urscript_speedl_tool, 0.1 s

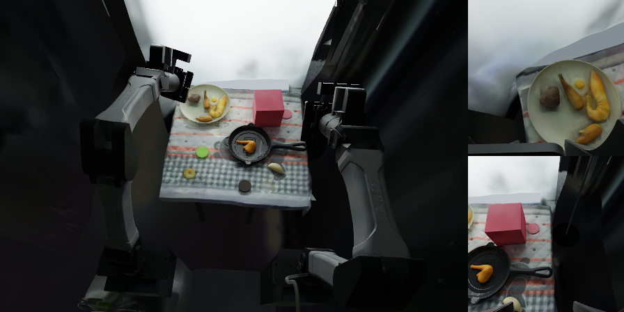R 247 626 428, 4 68 74, 100 0 -5, 73. L -179 728 649, 19 73 66, 94 6 -34, 55. Camera 849, 2 87 49, 100 -2 0

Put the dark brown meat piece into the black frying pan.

speedl(in_tool([0.000, 0.000, 0.000, 0.00, 0.00, 0.00]), a=5) # right
rq_move(2) # right
speedl(in_tool([0.022, -0.002, 0.097, -0.04, -0.03, 0.09]), a=5) # left
rq_move(62) # left
